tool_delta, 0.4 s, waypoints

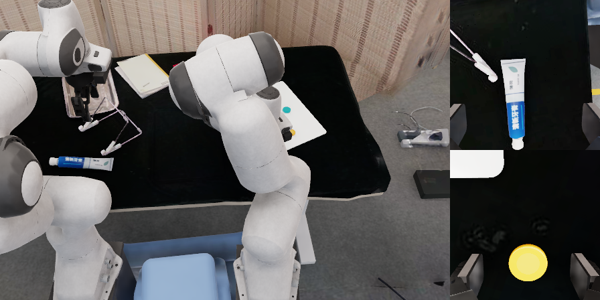R 112 1169 844, -1 100 0, 45 0 -89, 64. L -369 889 833, 0 100 -2, -5 -2 -100, 85. Camera 1190, 0 79 61, 100 0 0

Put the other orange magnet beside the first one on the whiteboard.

R497504500500501499501
